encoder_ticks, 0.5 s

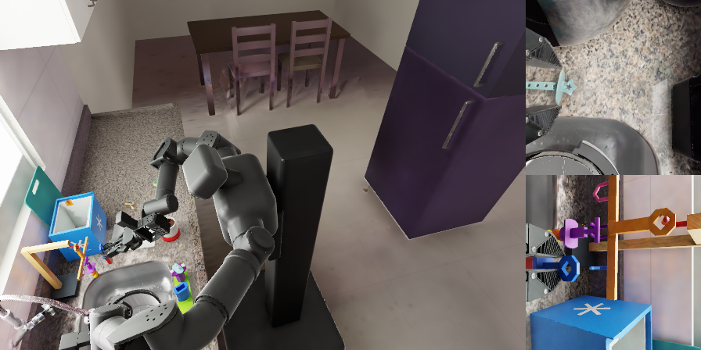R joints -55 -51 87 -126 -78 -3 -77, 504 -123 122, 90 -3 -43, -2 -100 1, 14. L joints 56 133 36 -108 155 25 54, 450 295 69, 20 20 -96, 6 -98 -19, 45. Camera 96 690 1164, -19 -70 -69, -96 26 0
1420,1468,3044,614,1157,2016,1173,14,2688,3561,2459,824,3813,2333,2658,45

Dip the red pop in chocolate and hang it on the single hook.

1428,1468,3035,613,1157,2019,1174,0,2709,3565,2476,849,3794,2352,2653,44
